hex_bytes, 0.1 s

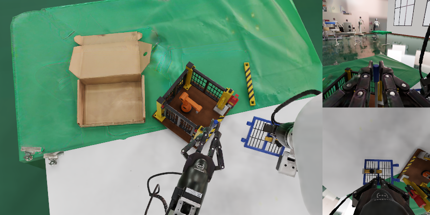R 369 887 232, 8 93 35, -96 -2 28, 8. L 140 699 191, 39 1 92, 92 -1 -39, 12. Camera 988, 0 94 33, 100 0 0

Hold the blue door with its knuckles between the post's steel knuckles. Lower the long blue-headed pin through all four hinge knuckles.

7B18487EE7AE766751FFF800800800800800800FFF
